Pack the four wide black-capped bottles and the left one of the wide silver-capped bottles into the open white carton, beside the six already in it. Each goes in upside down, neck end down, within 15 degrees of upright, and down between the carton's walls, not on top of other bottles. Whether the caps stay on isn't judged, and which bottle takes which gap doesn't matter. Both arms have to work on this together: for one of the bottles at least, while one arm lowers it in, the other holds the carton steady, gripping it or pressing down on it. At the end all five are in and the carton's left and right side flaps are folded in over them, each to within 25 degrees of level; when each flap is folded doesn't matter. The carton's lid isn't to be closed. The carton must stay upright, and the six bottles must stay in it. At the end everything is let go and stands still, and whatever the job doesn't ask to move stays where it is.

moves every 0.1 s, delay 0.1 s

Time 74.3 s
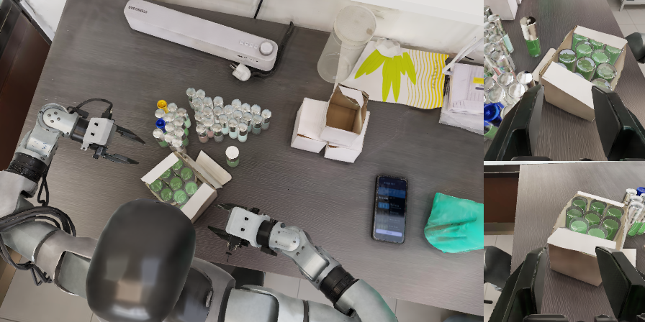C577 R486709269414541531534500594039e552670221 L447708301584546472470498405038e398678267

hold
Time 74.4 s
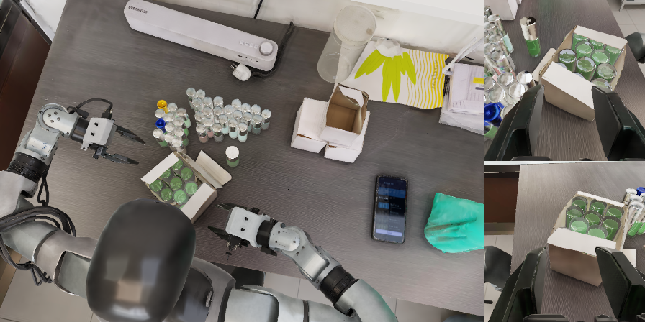C577 R486709269414541531534500594039e552670221 L447708301584546472470498405038e398678267

done
